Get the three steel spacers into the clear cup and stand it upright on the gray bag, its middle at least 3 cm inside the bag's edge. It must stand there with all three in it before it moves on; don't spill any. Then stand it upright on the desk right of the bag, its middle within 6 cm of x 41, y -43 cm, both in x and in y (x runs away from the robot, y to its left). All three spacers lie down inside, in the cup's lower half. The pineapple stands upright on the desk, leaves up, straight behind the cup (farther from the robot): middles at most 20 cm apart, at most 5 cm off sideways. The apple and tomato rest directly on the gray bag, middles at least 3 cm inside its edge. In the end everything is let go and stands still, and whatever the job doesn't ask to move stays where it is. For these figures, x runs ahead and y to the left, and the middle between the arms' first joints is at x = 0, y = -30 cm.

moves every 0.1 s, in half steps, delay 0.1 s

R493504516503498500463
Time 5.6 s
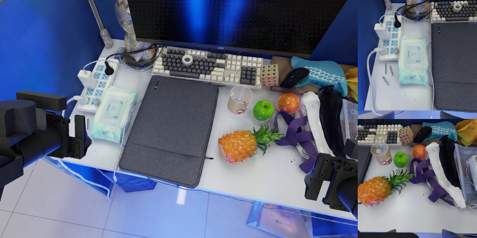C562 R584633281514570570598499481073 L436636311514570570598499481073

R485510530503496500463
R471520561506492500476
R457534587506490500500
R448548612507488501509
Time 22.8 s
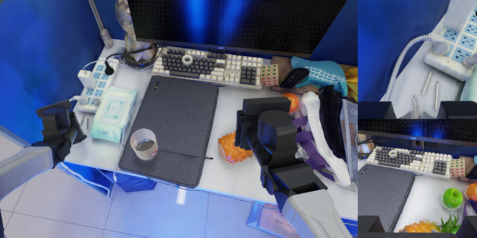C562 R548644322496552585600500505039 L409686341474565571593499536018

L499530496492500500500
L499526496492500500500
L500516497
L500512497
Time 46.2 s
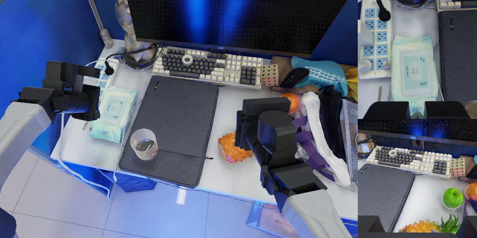C562 R548645322496552585600500505039 L438657341517583554597496476000

L496502504
L497506503
L499506504
L500506503
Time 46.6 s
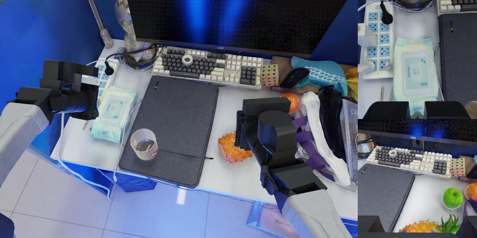C562 R548645322496552585600500505039 L437657341516583554597497476000

L500506503
L486512506503500500522
L472518509504500499522
L446536512506502500519
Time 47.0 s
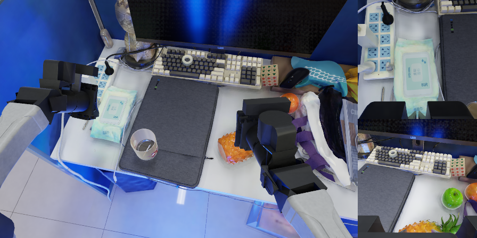C562 R548645322496552585600500505039 L437656342516581556597497476024

L422554510506502500500
L401572512508504500500
L397576519516508498500
L421578523514512497500
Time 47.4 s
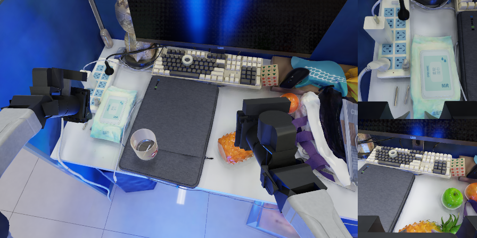C562 R548645322496552585600500505039 L422666344512581558598499481022

L445574527513514496500
L475566526510514496500
L490572516504514496500
L501564501496512496500
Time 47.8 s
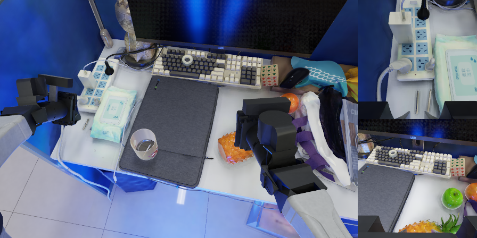C562 R548645322496552585600500505039 L413672348512576564598501480022

L504550496494510494500
L504538493494510494500
L504534490496508496500
L503536489493508496500
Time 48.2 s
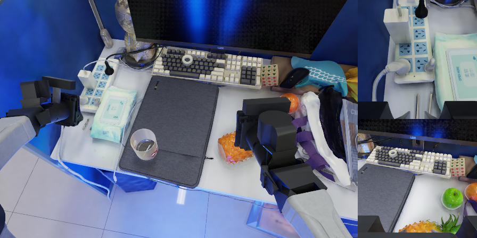C562 R548645322496552585600500505039 L414674349514575564598501478022

L503536486493508496500
L501536484491506497500
L500530486491504497500
L500516492
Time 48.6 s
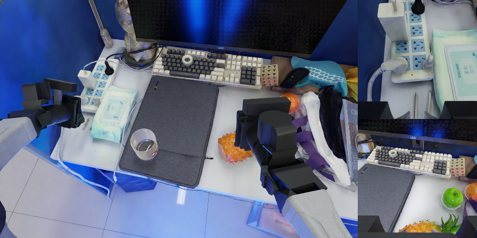C562 R548645322496552585600500505039 L414678348517577562597499475022

L500502497
hold
hold
hold
